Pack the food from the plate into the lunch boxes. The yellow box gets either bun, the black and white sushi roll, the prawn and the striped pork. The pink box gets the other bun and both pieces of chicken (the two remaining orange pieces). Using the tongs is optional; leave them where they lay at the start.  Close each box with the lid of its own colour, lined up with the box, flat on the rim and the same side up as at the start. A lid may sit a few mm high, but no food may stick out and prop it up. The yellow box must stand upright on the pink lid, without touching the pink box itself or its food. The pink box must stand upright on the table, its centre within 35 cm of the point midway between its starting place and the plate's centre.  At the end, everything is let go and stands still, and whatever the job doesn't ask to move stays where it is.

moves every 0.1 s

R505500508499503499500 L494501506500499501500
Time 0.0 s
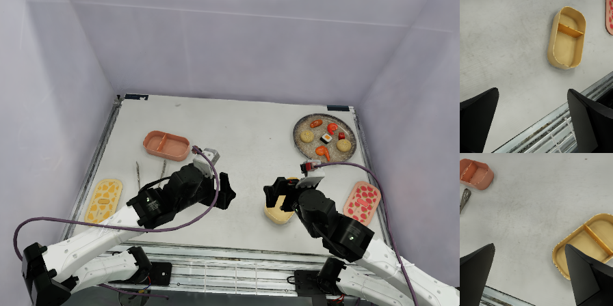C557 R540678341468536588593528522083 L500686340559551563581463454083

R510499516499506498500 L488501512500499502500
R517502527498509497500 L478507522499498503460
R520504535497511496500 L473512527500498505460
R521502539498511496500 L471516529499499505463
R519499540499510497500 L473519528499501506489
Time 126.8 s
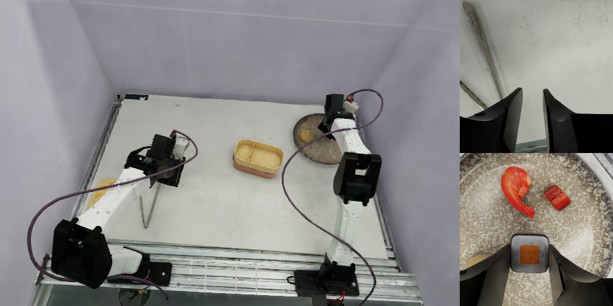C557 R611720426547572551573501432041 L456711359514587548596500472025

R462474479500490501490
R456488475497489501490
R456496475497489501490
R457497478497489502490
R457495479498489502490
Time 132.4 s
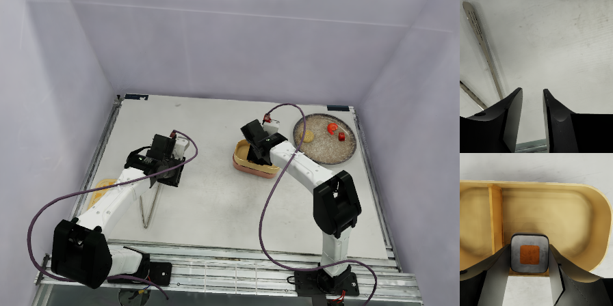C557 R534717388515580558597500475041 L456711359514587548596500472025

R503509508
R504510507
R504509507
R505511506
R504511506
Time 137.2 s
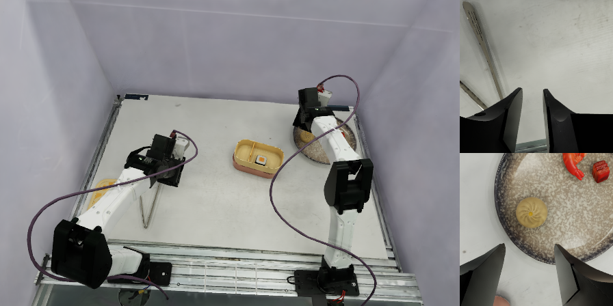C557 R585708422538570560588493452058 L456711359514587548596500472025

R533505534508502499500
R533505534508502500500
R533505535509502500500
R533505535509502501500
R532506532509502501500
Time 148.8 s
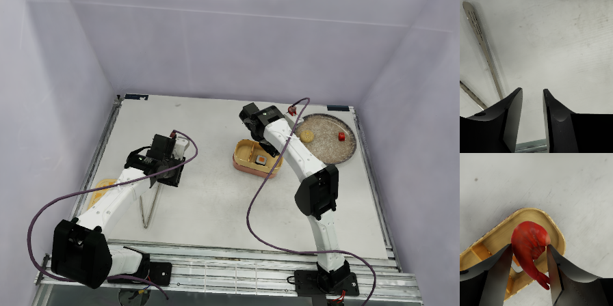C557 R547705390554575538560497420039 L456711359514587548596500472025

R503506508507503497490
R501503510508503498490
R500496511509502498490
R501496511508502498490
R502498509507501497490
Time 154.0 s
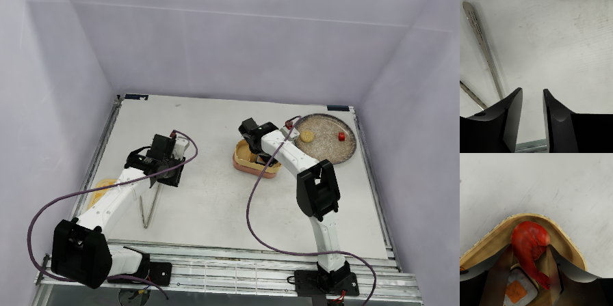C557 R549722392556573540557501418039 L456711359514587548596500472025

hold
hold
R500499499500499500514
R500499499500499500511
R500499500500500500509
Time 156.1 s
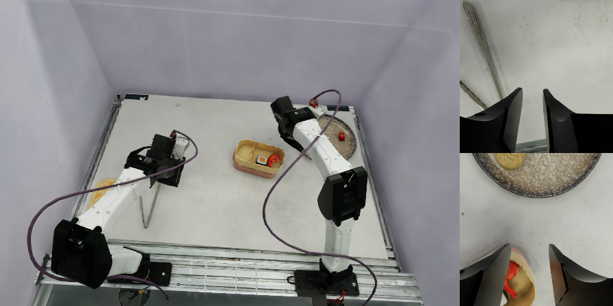C557 R570702397552573544570493429045 L456711359514587548596500472025

R531508533502482499500
R532508533503482500500
R532508533503482500500
R531506535505482500500
R530507536505481500500
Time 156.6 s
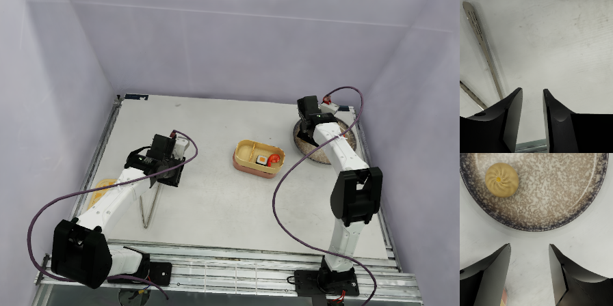C557 R586707405545574550580491441045 L456711359514587548596500472025

R530508534505481500500
R531508534505480501500
R531508535506480501500
R531511536506480501500
R530514536505480502500
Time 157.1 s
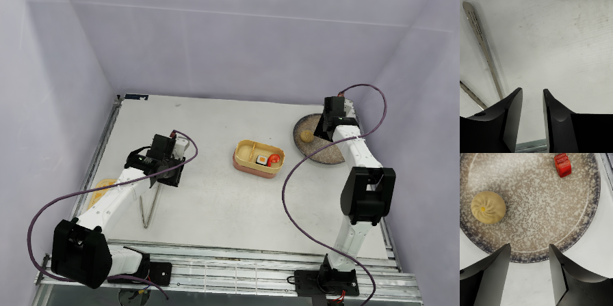C557 R600709411536573558589493454045 L456711359514587548596500472025

R529520537504479502500
R529526537502479502500
R529525539503479502500
R529517542505478503500
R527512542506479503500
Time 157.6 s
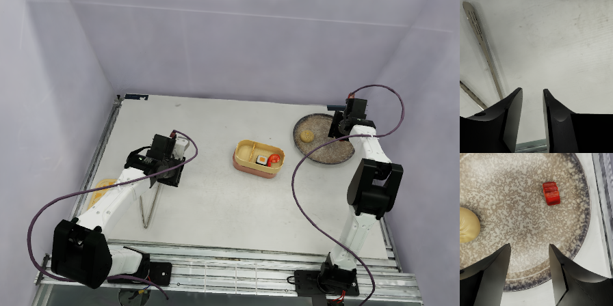C557 R616716419521575563596496474045 L456711359514587548596500472025

R518508536506483502500
R513510530505484502500
R508513525503485502500
R509513524503486502500
R509515521502489502500
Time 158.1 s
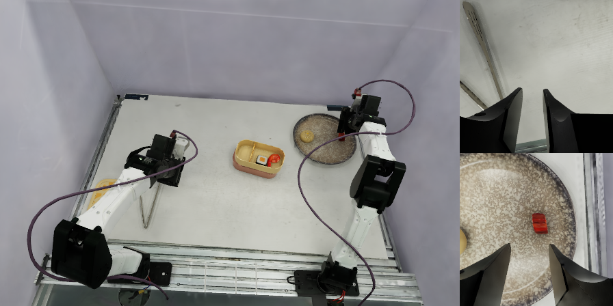C557 R624717427511572568599497487045 L456711359514587548596500472025

R509516515501491503500
R506516514501492503500
R503516513501492503500
R502517513501492502500
R502517513501493502500
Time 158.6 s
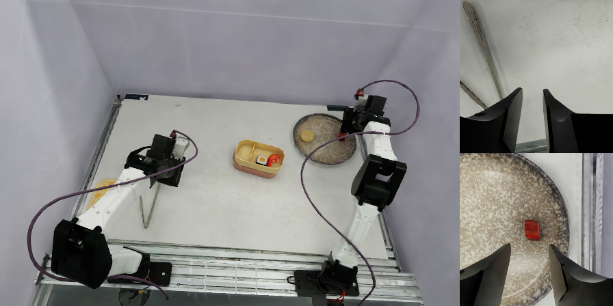C557 R627719429505573568600499494045 L456711359514587548596500472025

R503517513501493502500
R503515512501494502500
R501513510502495502500
R500512509502496502500
R498511509502497502500
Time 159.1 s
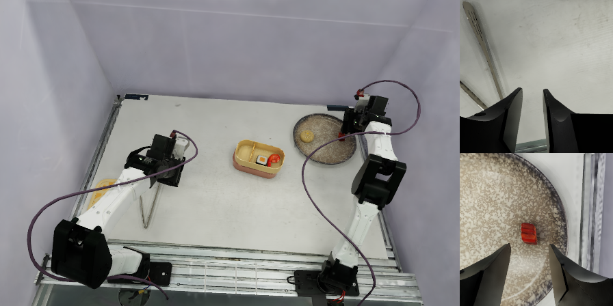C557 R628720430503573568600499497045 L456711359514587548596500472025

R498511509502497502500
R499511508502498502500
R500510508
R501505508
R501500507
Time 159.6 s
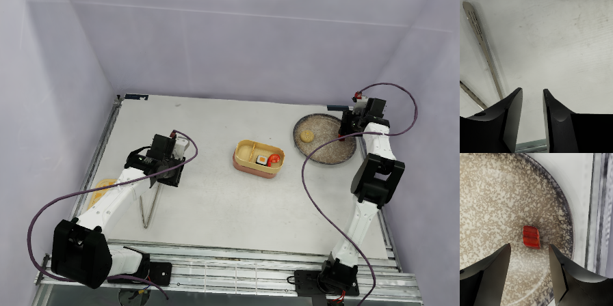C557 R627724431500573568600501499045 L456711359514587548596500472025

R501495505
R501493504
R501495502
R500496500
R500497499
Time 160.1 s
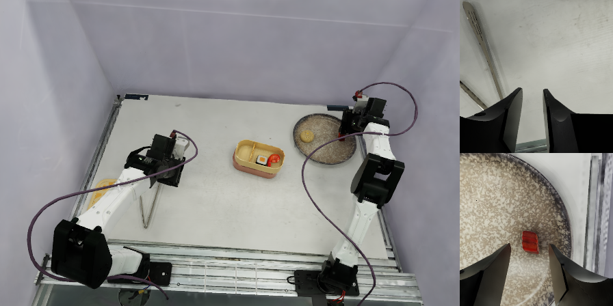C557 R628723433500572570600501499045 L456711359514587548596500472025

R500498499
R500498499
R500498499
R500498499
R500498499
R500498499
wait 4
R499505499499497499500
R498510500499494499500
R498515501499494499500
R498521501499495500500
R498522501499497501500
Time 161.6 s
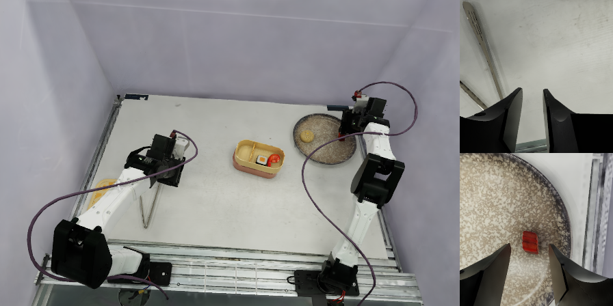C557 R628723433499571570600500502045 L456711359514587548596500472025

R499526501
R499529500
R499533499498498501500
R498536497497498501500
R498535497497498501500
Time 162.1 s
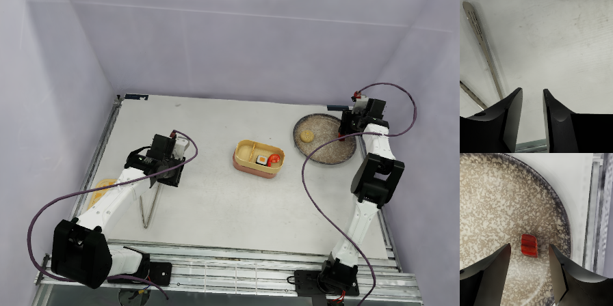C557 R628725433499570571600499503045 L456711359514587548596500472025

R498534498497498501500
R498532498497498501500
R498530498497498501500
R497529497497498501500
R497527496497498501500
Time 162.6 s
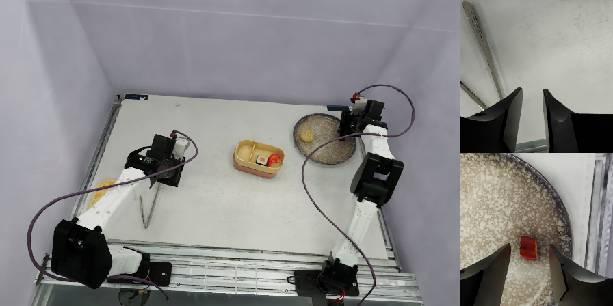C557 R628727434499570571600499503045 L456711359514587548596500472025

R497526496497498501500
R497526496497498501500
R497524497497499501500
R497523497497499502500
R498517498
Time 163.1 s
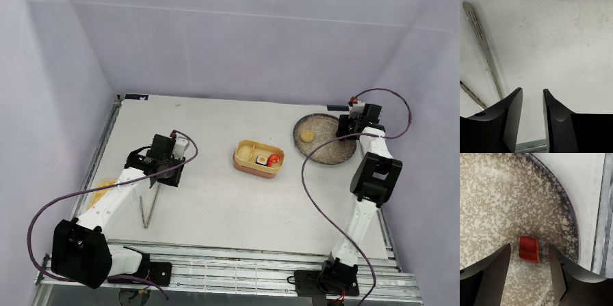C557 R627733433497572569600500504045 L456711359514587548596500472025

R499507499
hold
R500494502
R501495501
R501496500
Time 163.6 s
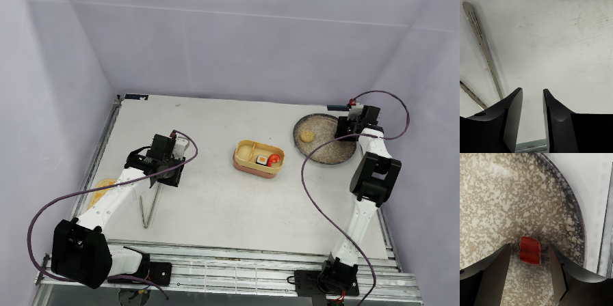C557 R627735433496572569600501504045 L456711359514587548596500472025

R501495500
R501496500
R501496500
R501496500
R500496500
R500496500
R500496500
R500496500501500499467
R500496500501500499467
R500496500501500499476
R499496500501500499491
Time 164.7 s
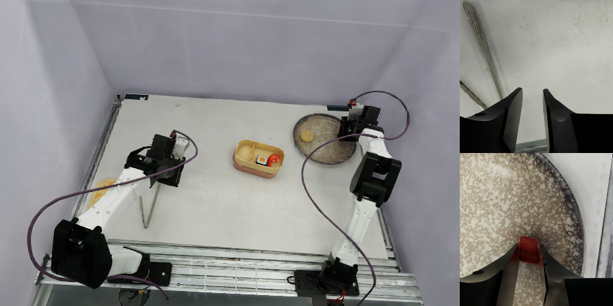C557 R627735433496572569600501504022 L456711359514587548596500472025

R500496500500500500491
R500496500500500500491
R500485500
R500473500
R498459500
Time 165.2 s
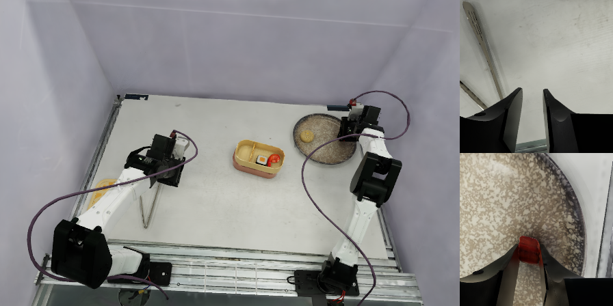C557 R627734432496573568600502504022 L456711359514587548596500472025

R498446502
R486446496503499500490
R473454489503499500490
R473471487
R466482487501499502490
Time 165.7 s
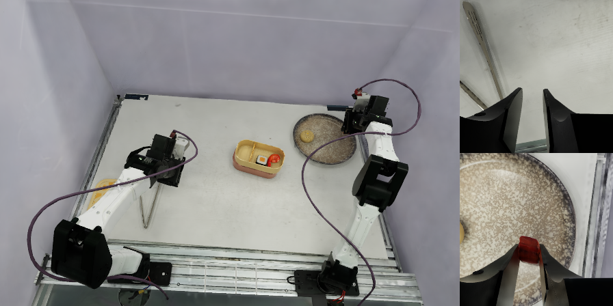C557 R623716429496570571600500506022 L456711359514587548596500472025

R463489489
R459493484500501503490
R458485485502502502490
R459476489505502502490
R460473491506503501490
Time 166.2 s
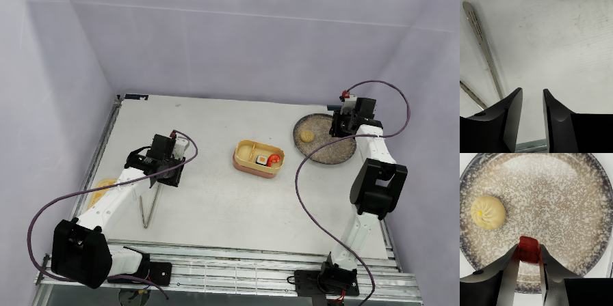C557 R607712421492571570600503509022 L456711359514587548596500472025

R461475490506503501490
R461480489504504501490
R461483488503504502490
R462483488502504502490
R462484488502504502490
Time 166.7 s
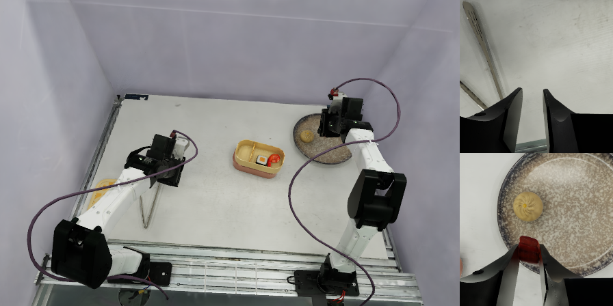C557 R592704415491568573599503510022 L456711359514587548596500472025

R462484487502505501490
R461486486501505501490
R460487485500505501490
R461488485499505501490
R462491483498506501490
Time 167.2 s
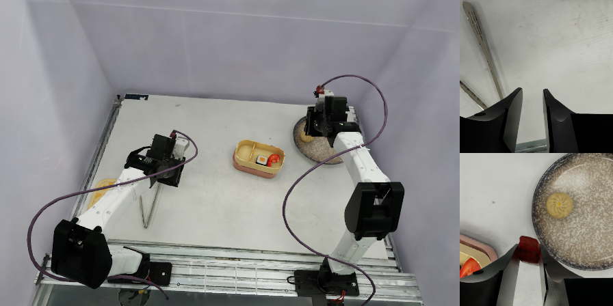C557 R575695410490565575599504510022 L456711359514587548596500472025

R463494481496506500490
R463495481496507500490
R462496481495507499490
R462495483496507499490
R462492485497508499490
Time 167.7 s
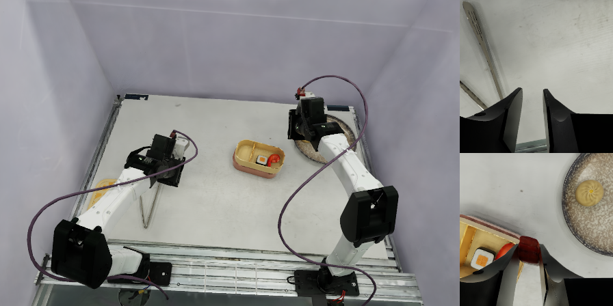C557 R559693403490568572599504510022 L456711359514587548596500472025

R462489488498508499490
R461492490499508499490
R461499491498508499490
R464516494497509498490
R468529497496509497490
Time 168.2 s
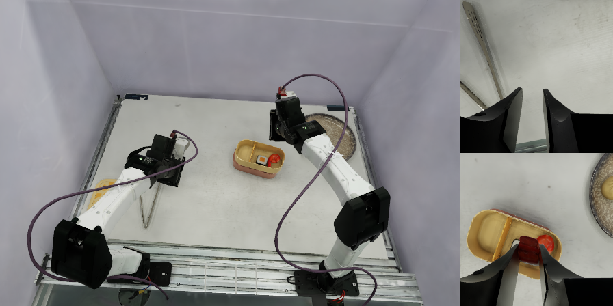C557 R543688398491568573600504508022 L456711359514587548596500472025

R481532501496509497490
R489536504496508497490
R495535506497508497490
R496537506497507497490
R494539505497505497490
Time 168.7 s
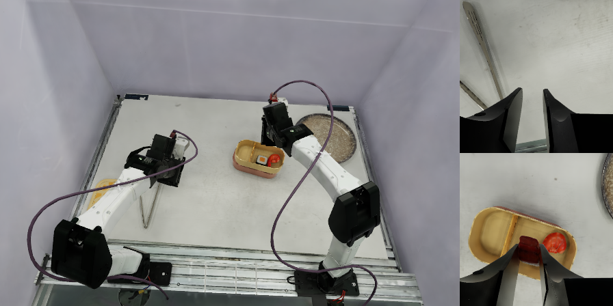C557 R538696397495570571600503504022 L456711359514587548596500472025

R494537505497504497490
R495532505498504498490
R496527507499504498490
R496527506499504498490
R496528506499504497490
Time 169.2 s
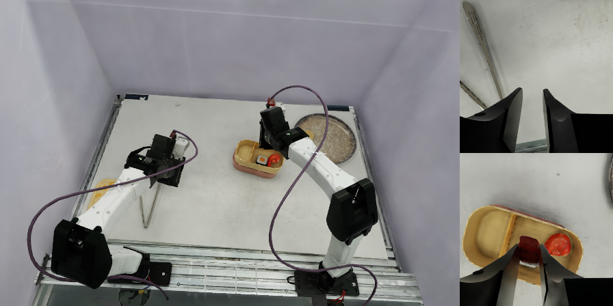C557 R537701397495571570600503503022 L456711359514587548596500472025

R497529505499504497490
R497528504499504497490
R497525504498504497490
R497521504499504498490
R497519505499504498490
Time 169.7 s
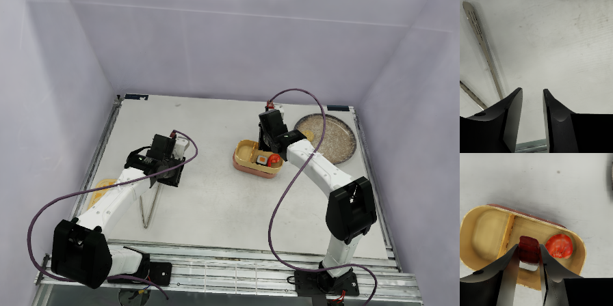C557 R537704397496571570600503503021 L456711359514587548596500472025

R497518504499503498490
R497518504499503497490
R498518503498503497490
R498517502498503497490
R499511501499502498490
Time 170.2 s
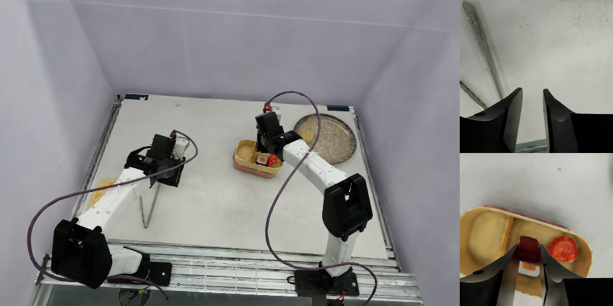C557 R536709398499572569600501501021 L456711359514587548596500472025

R500502502
R501497502
R501496501
R500497500
R500497500
R500497500
R500498500
R500498500
R500498500
R500498500
R501507501
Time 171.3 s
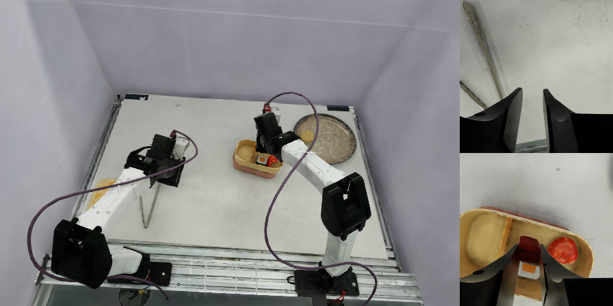C557 R536710398500572569600500500021 L456711359514587548596500472025

R501514502
R501520502
R502520502
R501519503
R501518503
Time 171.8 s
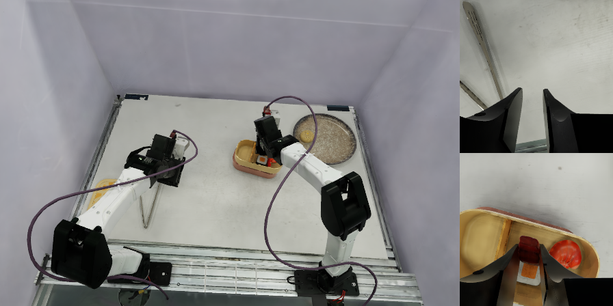C557 R536713398500571571600501500021 L456711359514587548596500472025

R501519502
R501521501
R502521500
R502521500
R502520500
